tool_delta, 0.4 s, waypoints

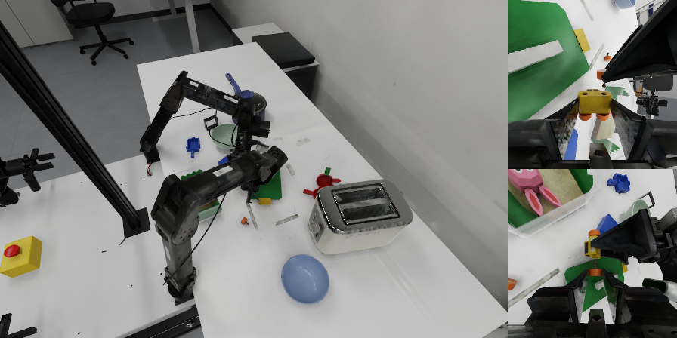R -17 711 539, -21 81 55, 20 -52 83, 24. L -56 734 574, -14 65 -74, -39 -73 -56, 54. Camera 798, 0 78 63, 100 0 0

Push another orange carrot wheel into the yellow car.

R504499501500500500476 L500500500500500500459
